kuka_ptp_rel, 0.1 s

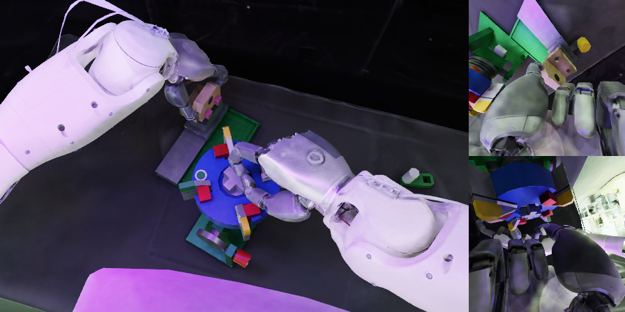R joints 125 -37 -48 117 -68 -31 -5, 383 46 251, -1 67 -74, -88 -35 -31, 0, tips -35 -93 188, -35 -95 192, -21 -75 99, -2 -79 92, 15 -87 82. L joints 71 -39 22 75 -127 38 9, 564 163 141, -2 1 -100, 96 -27 -2, 70, tips -57 59 200, -57 143 201, -20 75 102, 0 77 96, 19 83 84. Camera 187 3 796, 38 9 -92, 24 -97 0

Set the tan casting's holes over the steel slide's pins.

L: PTP_REL {A1 0.03, A2 0.23, A3 -0.04, A4 -0.24, A5 -0.04, A6 -0.04, A7 -0.01}
L: GRIP(69.3)
